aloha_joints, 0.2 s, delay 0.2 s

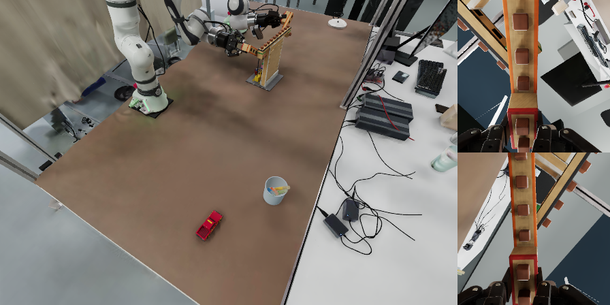R joints 67 7 3 -144 -99 92 27, 409 -184 293, 98 -18 4, 7 57 82, 32. L joints -45 13 -16 -147 116 83 -34, 466 228 294, 97 15 21, 8 60 -80, 32. Camera 850 -1135 850, -29 50 -82, 87 49 -1
[-0.790, 0.220, -0.280, -2.573, 2.024, 1.443, -0.586, 0.36, 1.175, 0.123, 0.050, -2.519, -1.728, 1.606, 0.472, 0.36]

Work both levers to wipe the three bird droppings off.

[-0.798, 0.221, -0.283, -2.572, 2.009, 1.431, -0.572, 0.00, 1.180, 0.136, 0.051, -2.500, -1.717, 1.581, 0.402, 0.00]
